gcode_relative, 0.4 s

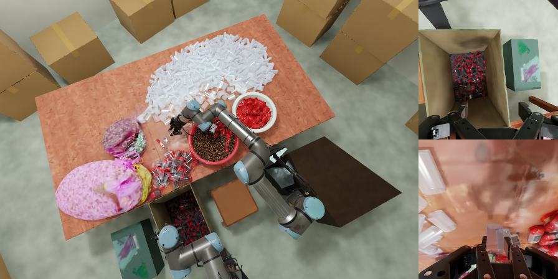R 930 7 65, 16 64 -75, -95 31 6, 34. L 438 370 217, 8 19 -98, 37 91 21, 87. Camera 419 96 1349, 22 -19 -96, -66 -75 0

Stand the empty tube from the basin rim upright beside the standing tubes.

T1 G91 G1 X0.0 Y1.1 Z-0.7 A-0.1 B-0.4 C0.4 S12.3
T2 G91 G1 X0.0 Y0.0 Z0.0 A0.0 B0.0 C0.0 S87.6
